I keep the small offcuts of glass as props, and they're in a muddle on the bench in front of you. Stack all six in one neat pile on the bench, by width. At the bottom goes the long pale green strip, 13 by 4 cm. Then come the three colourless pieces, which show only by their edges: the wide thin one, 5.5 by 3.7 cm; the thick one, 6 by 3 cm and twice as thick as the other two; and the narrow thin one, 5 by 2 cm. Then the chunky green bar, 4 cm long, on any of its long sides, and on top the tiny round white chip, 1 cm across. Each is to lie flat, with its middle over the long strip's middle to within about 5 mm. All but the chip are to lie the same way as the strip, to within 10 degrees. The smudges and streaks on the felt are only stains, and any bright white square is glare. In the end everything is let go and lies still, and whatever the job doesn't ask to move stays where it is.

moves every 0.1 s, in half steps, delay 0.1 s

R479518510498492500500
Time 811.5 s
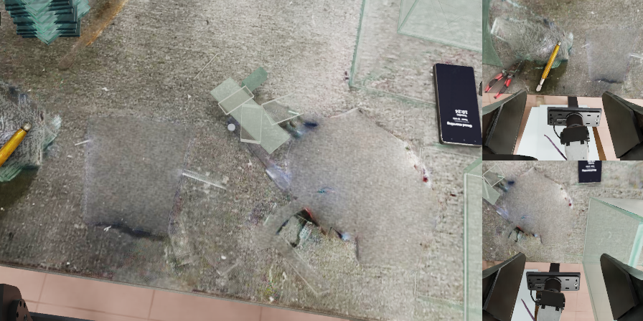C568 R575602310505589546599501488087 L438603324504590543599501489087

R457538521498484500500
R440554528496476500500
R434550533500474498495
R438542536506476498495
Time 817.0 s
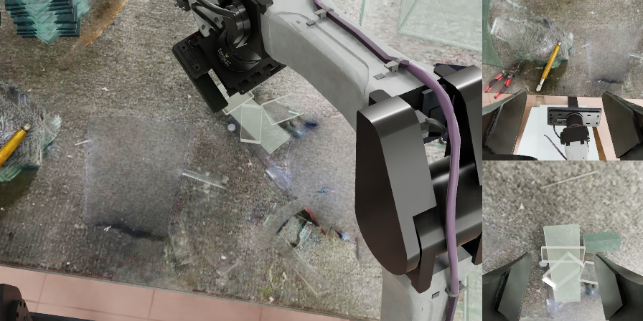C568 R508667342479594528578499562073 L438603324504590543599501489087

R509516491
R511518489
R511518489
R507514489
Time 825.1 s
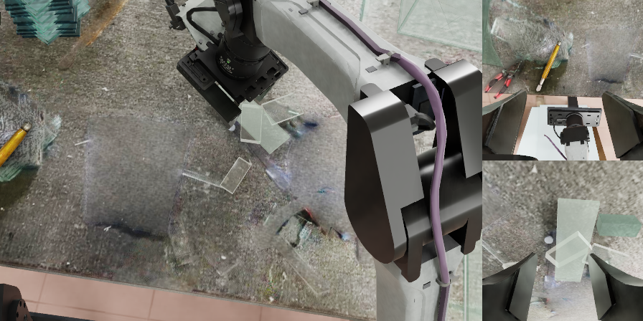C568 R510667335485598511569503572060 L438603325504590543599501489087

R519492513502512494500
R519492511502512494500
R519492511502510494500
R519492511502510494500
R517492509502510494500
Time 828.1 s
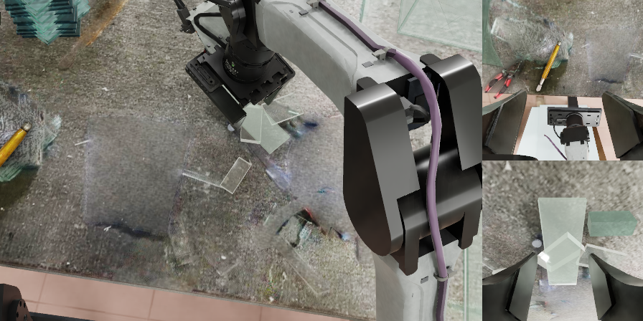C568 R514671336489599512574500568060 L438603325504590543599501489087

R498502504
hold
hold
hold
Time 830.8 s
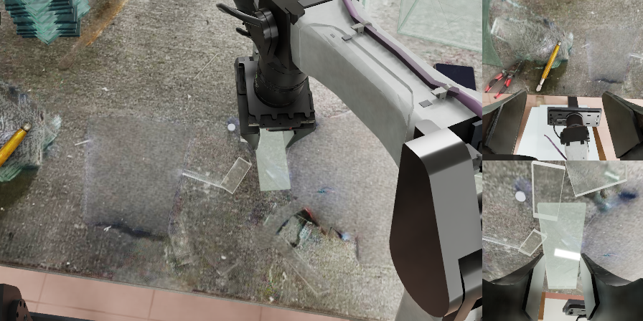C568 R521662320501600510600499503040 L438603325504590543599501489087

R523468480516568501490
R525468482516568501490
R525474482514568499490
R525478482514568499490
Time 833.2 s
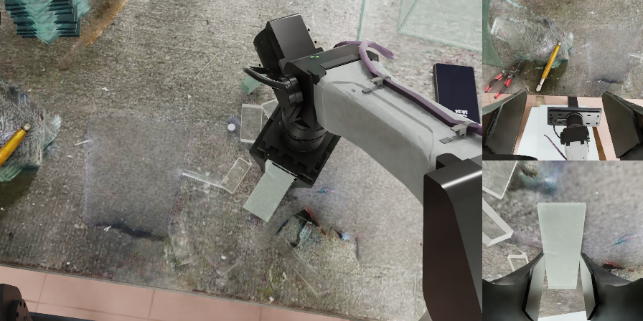C568 R527673313509599513585499448040 L438603325504590543599501489087

R502494504
R500494504
R498494502
R498494502
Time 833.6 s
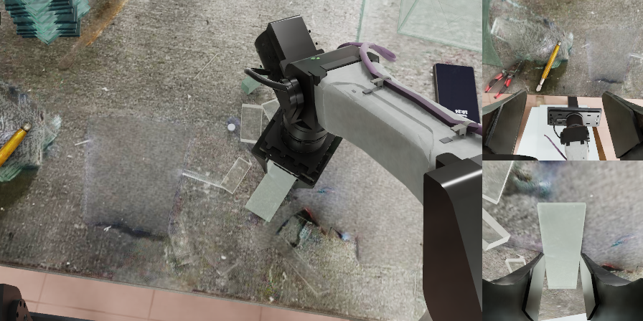C568 R527673314510599514585499447040 L438603325504590543599501489087

R498494500
R498494500
R498494500
R498494500
R498494500
R498496500
hold
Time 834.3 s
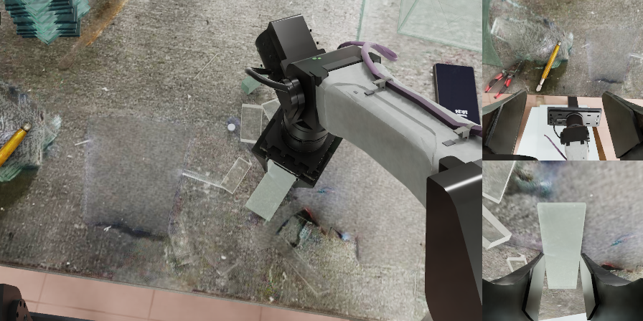C568 R527672314510598515585500447040 L438603325504590543599501489087

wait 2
R500504500
R500506500
R500506500498500500515
R500506500498500500515
R500504500500500500512
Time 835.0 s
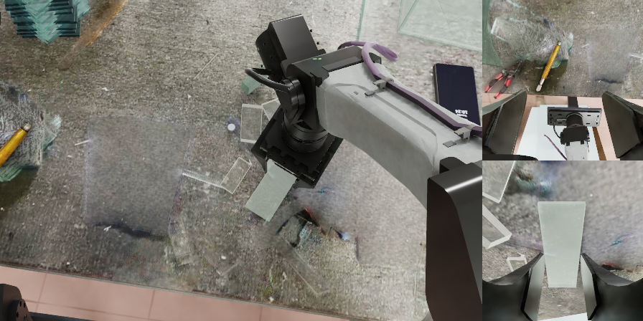C568 R527673314510598515585500447053 L438603325504590543599501489087

R498504500
R500504500
R500504500
R500472500
R500438498
R501422516498510500500
R502414534498522500500
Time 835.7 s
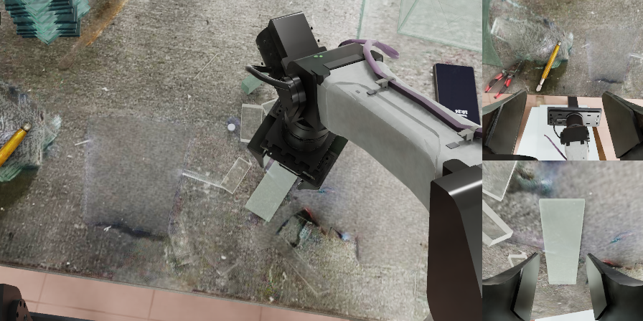C568 R527668315509598516585501447054 L438603325504590543599501489087

R510442549496536500500
R518476551490548497500
R522506553484554495500
R518520555482556495500
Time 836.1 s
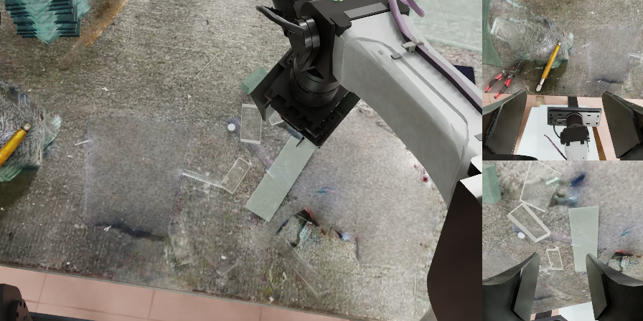C568 R527659327510598519573506432054 L438603325504590543599501489087

R516516555484554497500
R516512551488550497500
R515514537488544497500
R513528515486532497500
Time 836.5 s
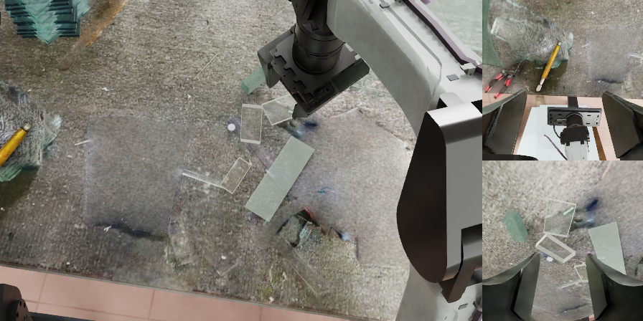C568 R528659339512598515554506416054 L438603325504590543599501489087

R512536501486522497500
R512540495486516495500
R510538497488512495500
R510538497490510497500
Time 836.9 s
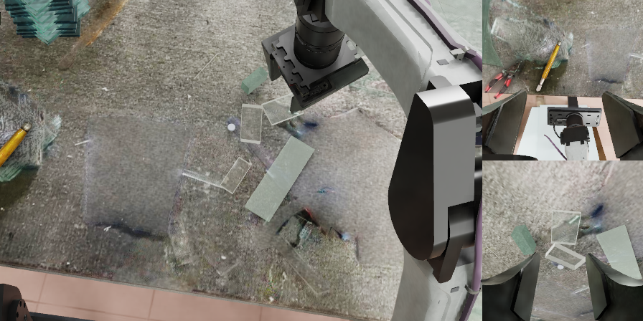C568 R528662340514598512547504412054 L438603325504590543599501489087

R508536499490508497500
R508536503492508497500
R508542503492508497500
R506536504494506496500
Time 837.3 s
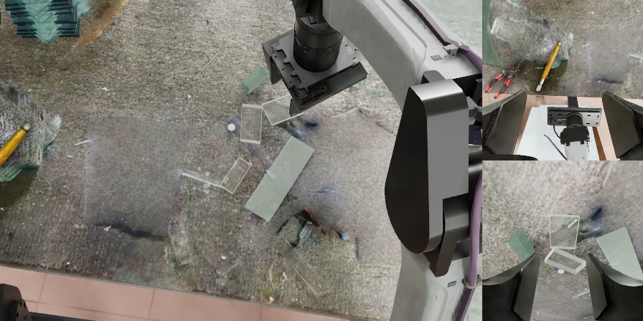C568 R529665340514599509544502410054 L438603325504590543599501489087

R506530504494506496500
R508526501494504496500
R508526501494504496500
R508526499494502496500
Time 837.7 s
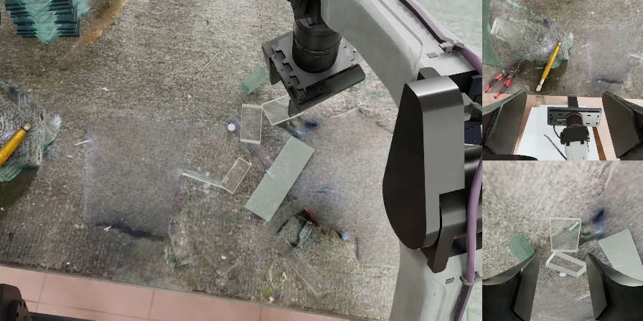C568 R529665341514599510543503410054 L438603325504590543599501489087

R508526499494502496500
R506522502494502498500
R504510502
hold
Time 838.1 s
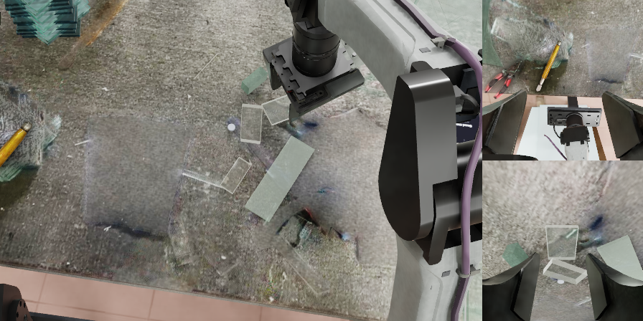C568 R530669340516599506542499409054 L438603325504590543599501489087

R498492504
R496492504
R498494502
hold
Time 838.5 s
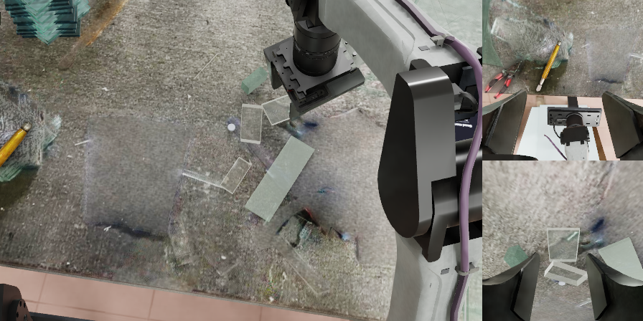C568 R530669341516599507542500409054 L438603325504590543599501489087

R500498496
R500500496
R500500496
R500500496
R500500496
R500500496
R500500496
R500500496
R500500496
R500500496
R500500496
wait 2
R500508496
R500514494
R500520494
R500526494
R500526498
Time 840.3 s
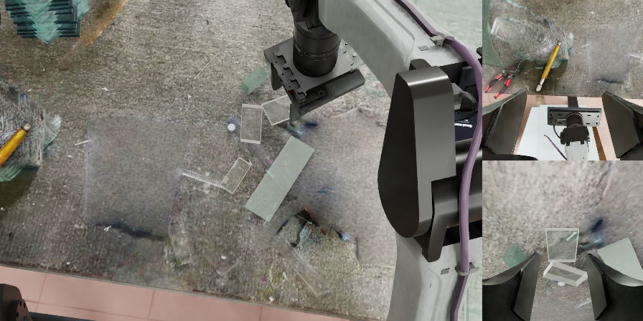C568 R530670340516599505542498409054 L438603325504590543599501489087

R498526504
R497524508
R497524510
R497520510
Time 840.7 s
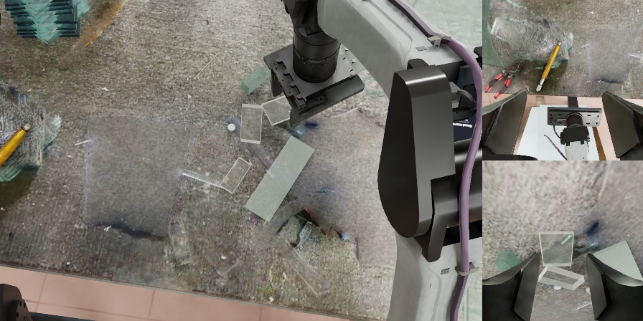C568 R530671339516599505542498409054 L438603325504590543599501489087

R497520508
R496518506
R496518506
R496518506
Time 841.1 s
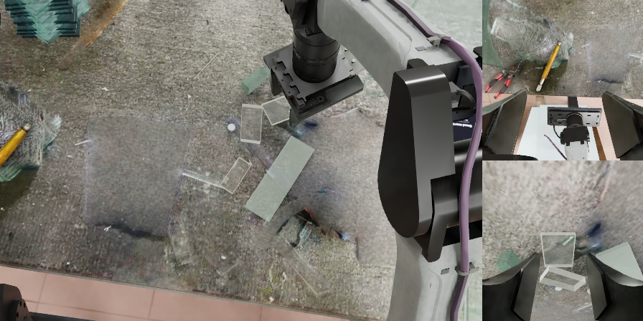C568 R530671339516599505542498409054 L438603325504590543599501489087

R496518506
R498516506
R498512504
R498506502
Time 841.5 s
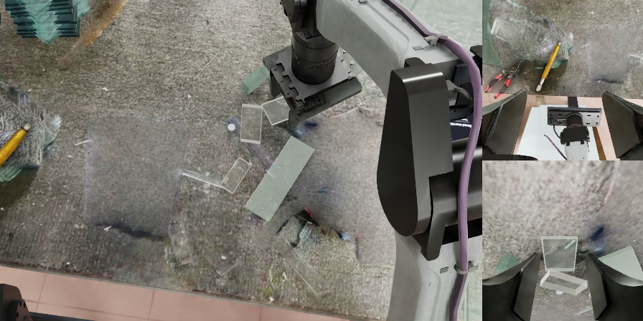C568 R530674340516599506542499409054 L438603325504590543599501489087

hold
hold
hold
R498500500500500500472
